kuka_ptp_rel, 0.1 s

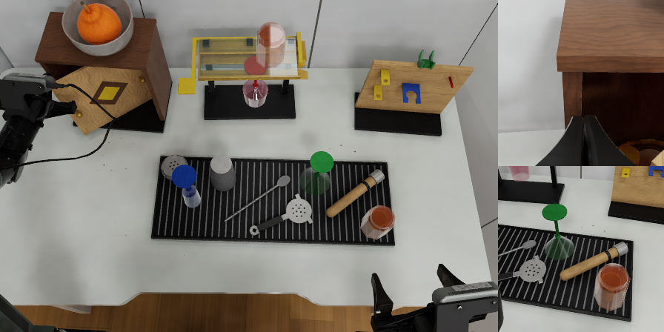R joints 2 0 -28 4 61 -5, 116 -289 276, 86 12 -49, 13 -99 0, 100. L joints 19 114 -59 35 -39 -22, 531 385 197, 96 -9 -26, -9 -100 0, 0. Camera -2 -38 1001, 39 0 -92, 0 -100 0

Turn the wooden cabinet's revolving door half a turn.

L: PTP_REL {A1 -0.12, A2 -0.92, A3 1.86, A4 -0.85, A5 -0.77, A6 1.07}
